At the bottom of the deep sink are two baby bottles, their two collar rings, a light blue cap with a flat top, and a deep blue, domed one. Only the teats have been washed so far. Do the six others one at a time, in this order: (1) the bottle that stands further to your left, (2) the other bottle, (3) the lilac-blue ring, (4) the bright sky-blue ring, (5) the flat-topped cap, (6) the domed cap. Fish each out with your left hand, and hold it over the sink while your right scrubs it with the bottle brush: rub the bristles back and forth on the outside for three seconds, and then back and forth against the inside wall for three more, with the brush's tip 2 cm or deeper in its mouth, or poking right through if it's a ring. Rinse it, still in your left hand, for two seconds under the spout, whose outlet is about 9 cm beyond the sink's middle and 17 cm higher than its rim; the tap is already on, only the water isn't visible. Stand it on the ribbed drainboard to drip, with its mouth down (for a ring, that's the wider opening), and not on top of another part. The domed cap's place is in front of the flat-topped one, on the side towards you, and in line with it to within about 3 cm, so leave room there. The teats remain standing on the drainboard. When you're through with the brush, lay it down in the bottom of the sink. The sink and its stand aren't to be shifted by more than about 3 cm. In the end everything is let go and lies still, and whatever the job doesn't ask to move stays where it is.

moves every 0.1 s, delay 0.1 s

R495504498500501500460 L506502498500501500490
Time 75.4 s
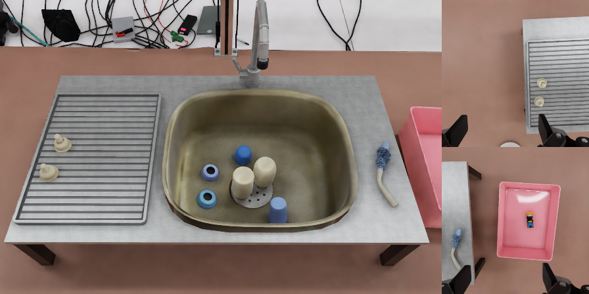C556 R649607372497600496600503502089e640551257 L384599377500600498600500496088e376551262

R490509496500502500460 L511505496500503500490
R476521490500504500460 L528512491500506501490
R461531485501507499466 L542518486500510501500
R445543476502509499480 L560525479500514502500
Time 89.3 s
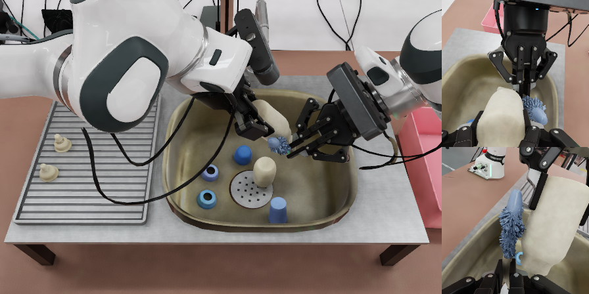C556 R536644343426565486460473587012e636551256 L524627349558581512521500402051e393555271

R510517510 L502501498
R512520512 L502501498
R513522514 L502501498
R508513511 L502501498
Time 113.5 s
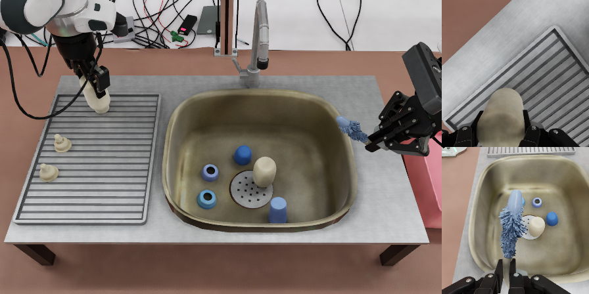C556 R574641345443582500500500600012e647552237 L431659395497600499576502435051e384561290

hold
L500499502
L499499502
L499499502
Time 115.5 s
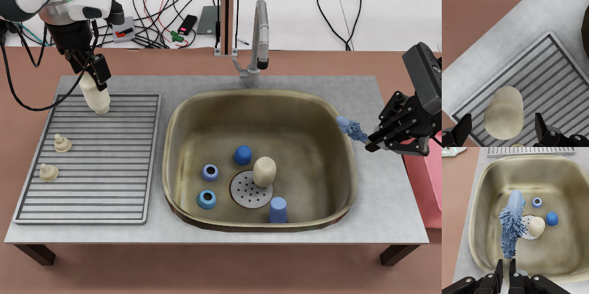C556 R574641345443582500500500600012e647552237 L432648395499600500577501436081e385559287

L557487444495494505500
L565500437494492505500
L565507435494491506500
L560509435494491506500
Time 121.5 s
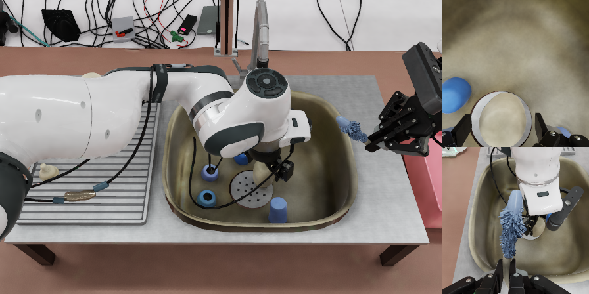C556 R573642345443582500500500600012e647552237 L532701367510599511577499436081e426597304

hold
hold
hold
hold
L500499500500500500460
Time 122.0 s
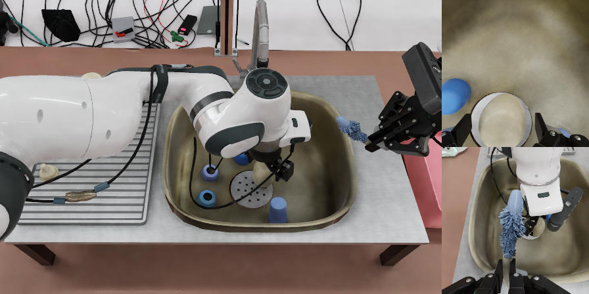C556 R573642345443582500500500600012e647552237 L532701367511599511577499436081e426597304

R500499500 L500499500500500500460
L500499500500500500460
L500499499500500500460
L499500499500500500460
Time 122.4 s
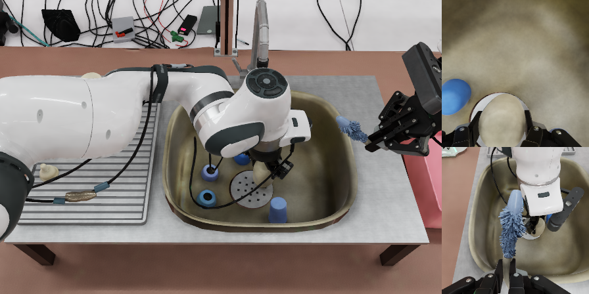C556 R573641345443582500500500600012e647552237 L532701367511599511577499436055e426597304

L499500499500500500460
L499494499500500500460
L499488498
L490474493
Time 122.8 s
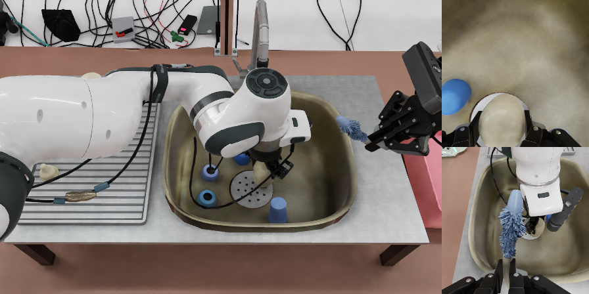C556 R573641346443582500500500600012e647552237 L532701367511599512577499436055e426596304

L482462486501501500490
L461455472502502500490
L442452459502502501490
L425453449502502501490
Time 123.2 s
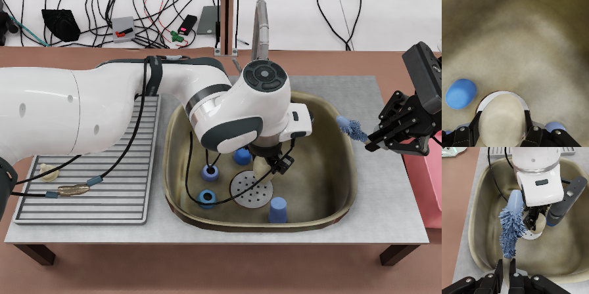C556 R573641346443582500500500600012e647552237 L531692366512598514576500435055e423590301

L414455443502502501490
L415451441503505499490
L419447442504507497490
R494501499501498502490 L440436452507515492490
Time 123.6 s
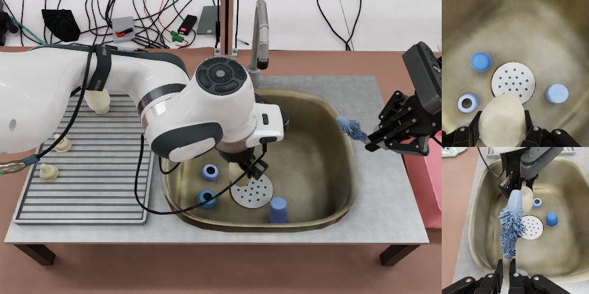C556 R573641346443582500500500600012e647552237 L514678354515597517574501433055e408569290

R488502498502495504490 L460427463510521488490
R470504496504488509490 L487425479512525485490
R455508495506482513490 L508427492513527484490
R438514494508475518490 L526433502512527483490
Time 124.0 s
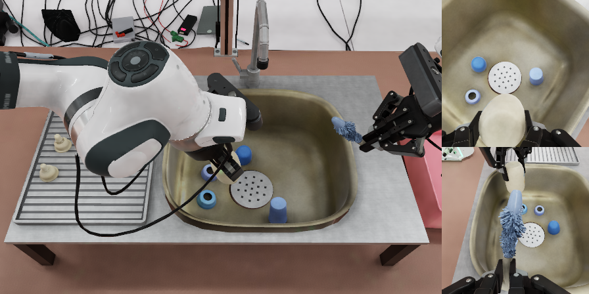C556 R567641344436577497490496599012e646551240 L509651345536591521555497417055e394555270

R426518496510470520490 L539439509511528482490
R439538501511474520490 L541448512510525483490
R455556506511479518490 L540453514508523484490
R470543506508488513490 L532466511506517488490
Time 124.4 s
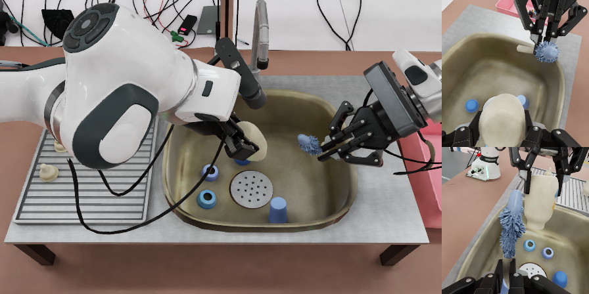C556 R547648341422561485466479592012e640551252 L520633347556581518532499405055e392554265

R477520503505493508490 L525476509504513491490
R481494500503497504490 L516488506501508494490
R483477497502499502490 L510495504500505496490
R489479496 L506498502500504497490
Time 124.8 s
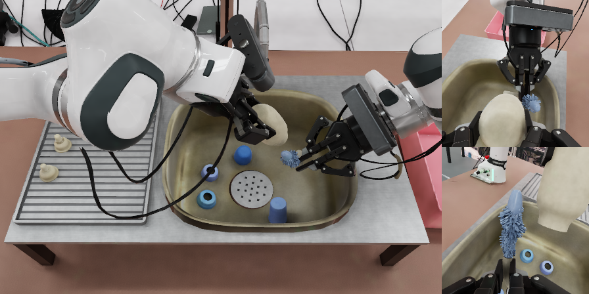C556 R540653343420557483461473588012e633552261 L525627349563576516523501403055e393554268

R495486495 L504499501500503498490
R500492494 L503499500500503498490
R502496493 L502499500499502498490
R502496493
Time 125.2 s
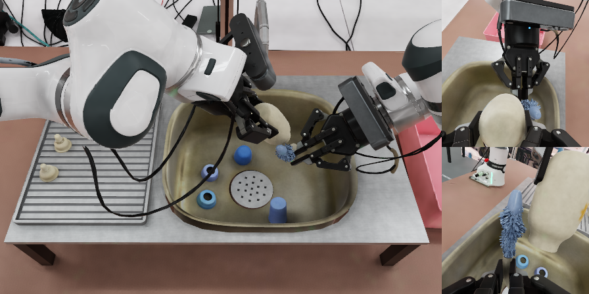C556 R539651343419557483461471587012e633552260 L526627349564576515522500402055e394555269

R502496493
R502497493
R502498493
R503500495
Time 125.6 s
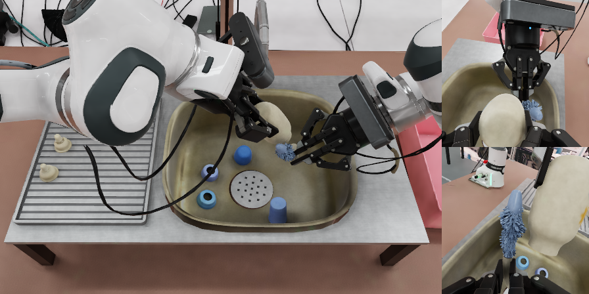C556 R539650343419556483462472588012e634552259 L526627349565575514521500402055e394555269

R503501498
R502502500
R501503502
R500503503
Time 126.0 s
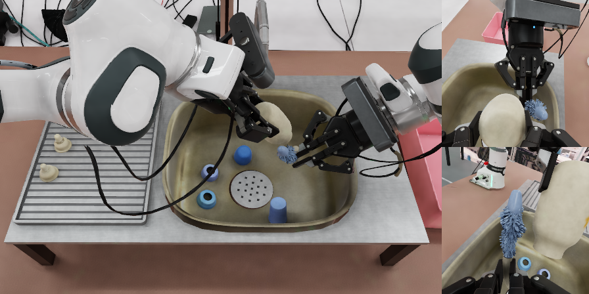C556 R539649341419556483463473589012e635551258 L527627349565575514521500402055e394555269

R500502502
R500502502
R500502501
hold
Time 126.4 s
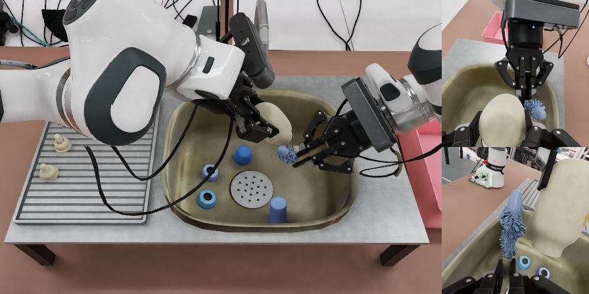C556 R539650341419557484463472589012e635551258 L526627349565575513521499402055e394555269

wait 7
R498501505500501501490
R496501509500503502490
R494498510500503502490
R492494511500502502490
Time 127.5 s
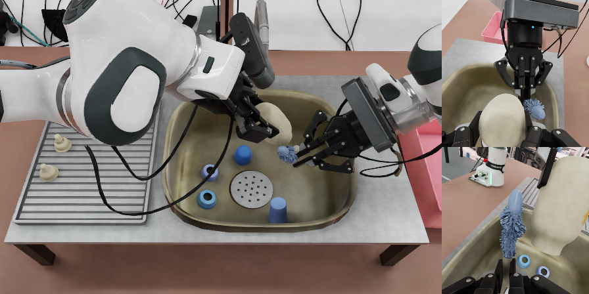C556 R540650342420557484463472589012e635551258 L526627349565575513521499402055e394555269

R487486507
R483480504
R483480501
R486481499
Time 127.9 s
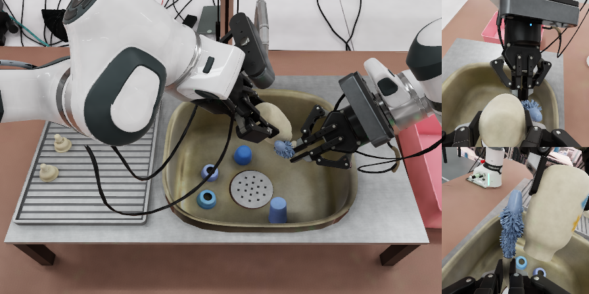C556 R537647343419557485463472589012e635551258 L526627349565575513521499402055e394555269

R493489502
R500496504
R507505508
R510513511
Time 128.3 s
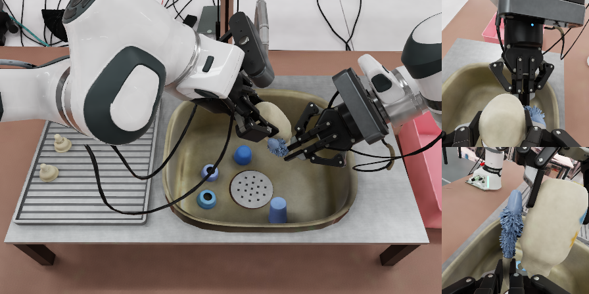C556 R535645342419557484463472589012e634551258 L526627349565575513521499402055e394555269

R512516513
R512517514
R507508511
R502498506501501503490
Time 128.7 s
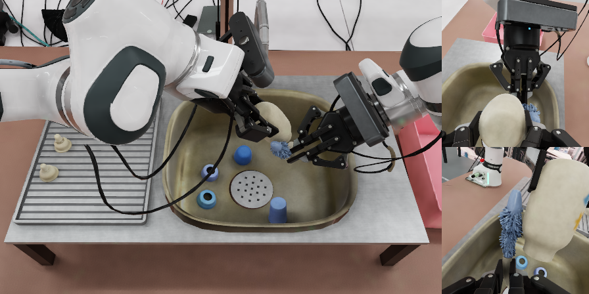C556 R537650344420558484463474589012e633552259 L526627349565575513521499402055e394555269

R496486502501501503490
R492478498501501504490
R490474497501501504490
R491473497501501503490
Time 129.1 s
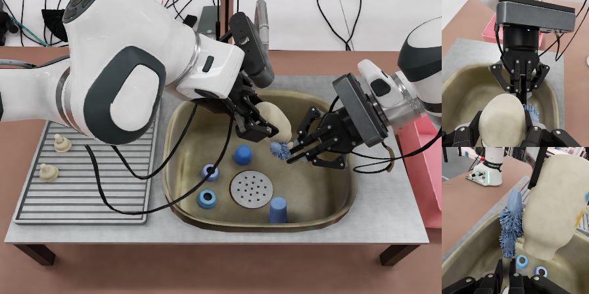C556 R536649344420558484463473589012e633552260 L526627349565575513521499402055e394555269

R496482499500502503490
R501491502500502502490
R507502507
R511510510
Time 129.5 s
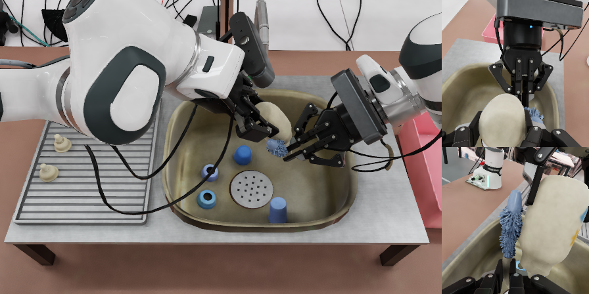C556 R535646343420557484463473589012e634552258 L526627349565575513521499402055e394555269

R513513512
R513515514
R508507511501501503490
R503498508501501503490
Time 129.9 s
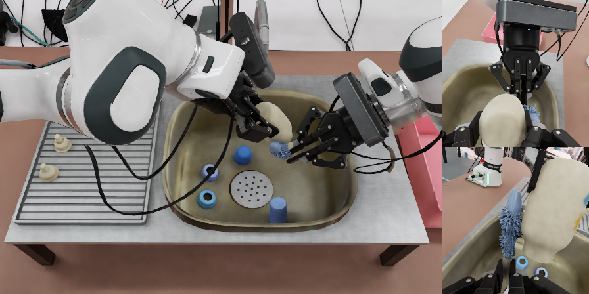C556 R537650344420558484464474589012e633552259 L527627349565575513521499402055e394555269

R497487503501501504490
R493479499501501504490
R491475498501501504490
R490473497501501504490
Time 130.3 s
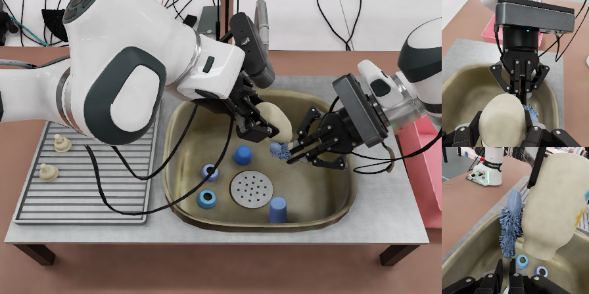C556 R536649343420558484463474589012e633552259 L527627349565575513521499402055e394555269

R496481500501501503490
R501490502500502503490
R507501507
R511509511
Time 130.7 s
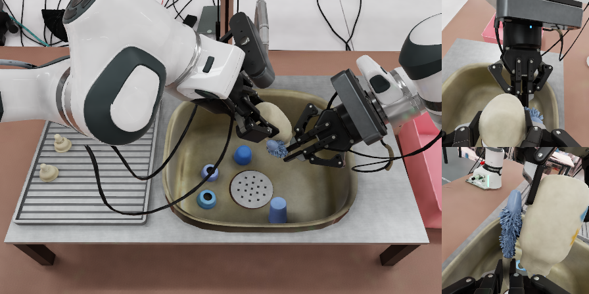C556 R535646343420557484463473589012e634552258 L526627349565575513521499402055e394555269

R513512513
R513514514
R507506511501501503490
R502497507501501503490
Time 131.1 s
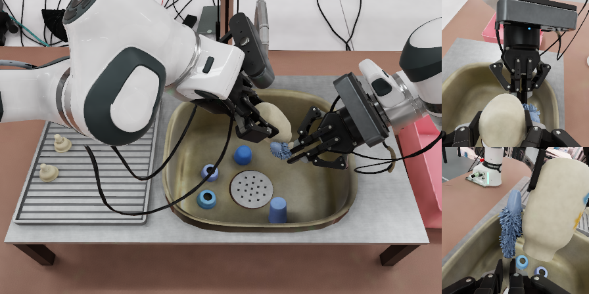C556 R537650344420558484464474589012e633552259 L526627349565575513521499402055e394555269

R496486502501500504490
R492478499501500504490
R490475498501501504490
R490473497501501504490
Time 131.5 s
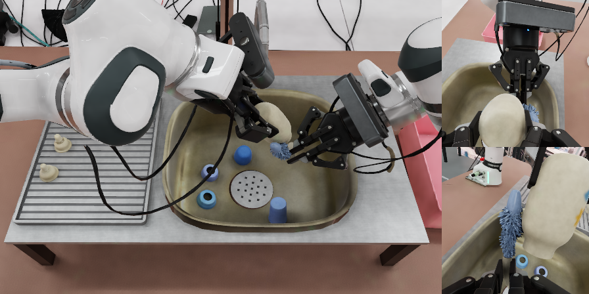C556 R537649344420558484463473589012e633552259 L526627349565575513521500402055e394555269

R495481499500501503490
R501489502500502503490
R507501507500502502490
R511509510
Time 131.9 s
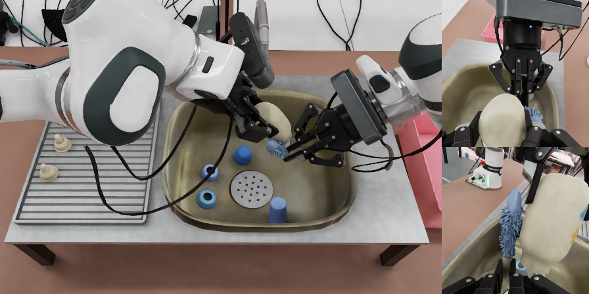C556 R535646343420558484463473589012e634552258 L526627349565575513521500402055e394555269

R513512512
R513514514500501503490
R508506511501501503490
R503498507501501503490
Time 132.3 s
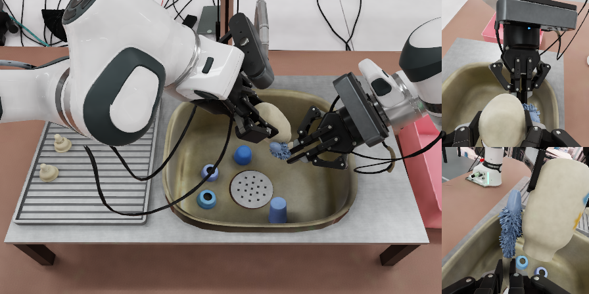C556 R537650343420558484463474589012e633552259 L526627349564575513521500402055e394555269

R496486502501501504490
R492478499501501504490
R490474498501501504490
R490473497501501504490
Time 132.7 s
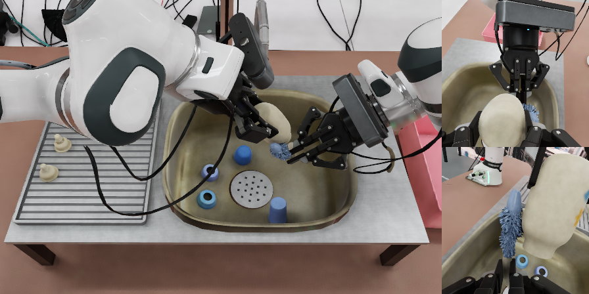C556 R536649343420558484463473589012e633552259 L526627349564575513521500402055e394555269

R496480496500501503490
R502488495500502503490
R510503496499502502490
R518515496498503502490
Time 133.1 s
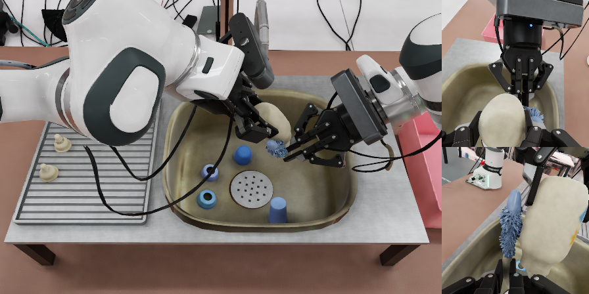C556 R535646342420558484463473589012e634551258 L526627349564575513521500402055e394555269

R525529501496504502490
R531538508496505502490 L500499502
R529540516495505503490 L500499502
R525539521494506503490 L500499502
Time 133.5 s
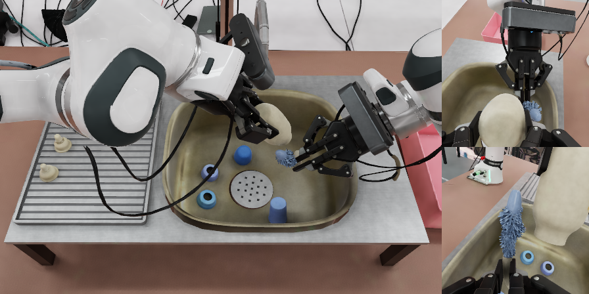C556 R541655342421559485466477591012e634552259 L526627348564575513521500402055e394555269

R514529525492506503490 L500499502
R506518527491505503490 L500499502
R499506525493504504490 L500499502
R495499523494504504490 L500499502
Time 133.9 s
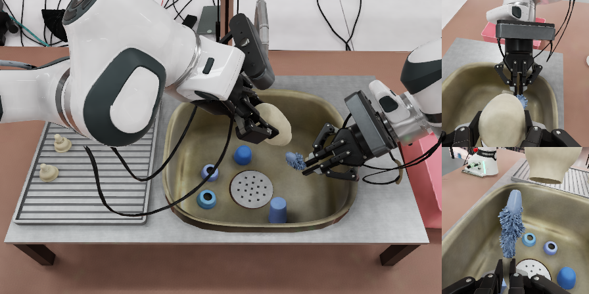C556 R548666348421560485471485594012e630553266 L526627348564575513521499402055e394555269

R495496516496503504490 L500499502
R496494511497502505490
R497493507497502505490
R498493506498501505490
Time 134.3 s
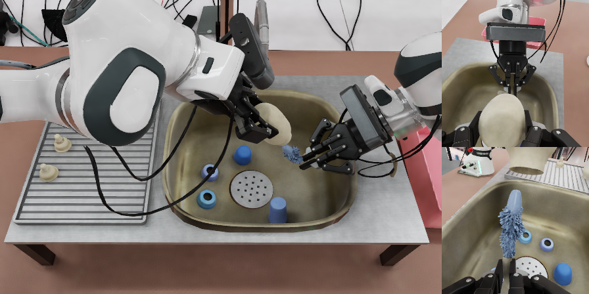C556 R547666350421560485472487595012e628554269 L526627349564575513521499402055e394555269

R499494506498501505490
R499494505498501505490
R500496505498501504490
R500498504
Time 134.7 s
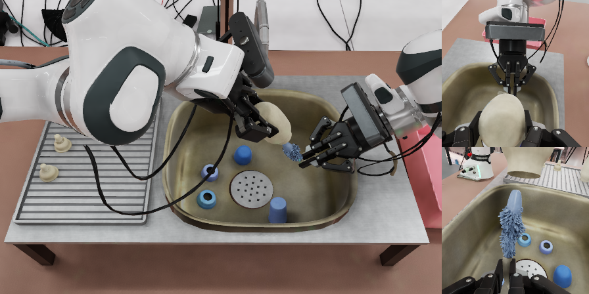C556 R546665351420557485473488596012e628555270 L526627349565575514521499402055e394555269

R500500503
hold
hold
hold
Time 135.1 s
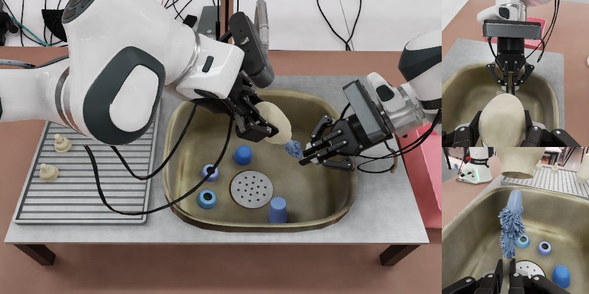C556 R546664352418556484474489596012e628555271 L526627349565575514521500402054e394555269

hold
hold
hold
R497496499500499501490
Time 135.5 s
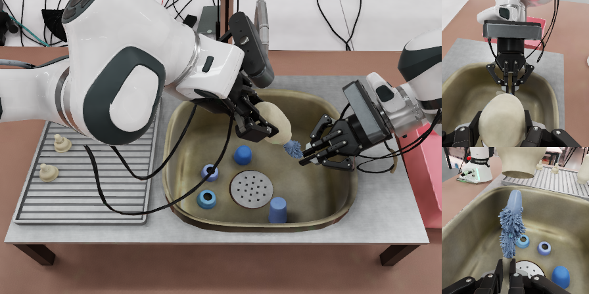C556 R546664352418556484473488596012e628555271 L526627349565575514521500402054e394555269

R495492500500497501490
R492486500
R490482500
R487478497
R485475494
